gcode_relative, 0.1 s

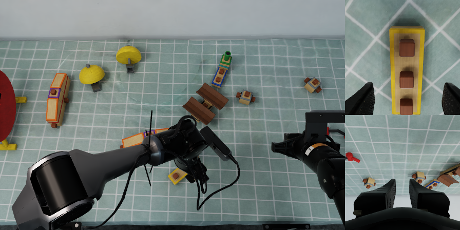R 240 -294 151, 58 1 -82, 0 100 1, 21. L 193 -35 54, 0 -1 -100, -77 -64 1, 55. Camera -7 -3 852, 40 0 -92, 1 -100 0

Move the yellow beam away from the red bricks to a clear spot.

T1 G91 G1 X0.0 Y0.0 Z0.0 A0.0 B0.0 C0.0 S20.5
T2 G91 G1 X0.0 Y0.0 Z0.0 A0.0 B0.0 C0.0 S55.6
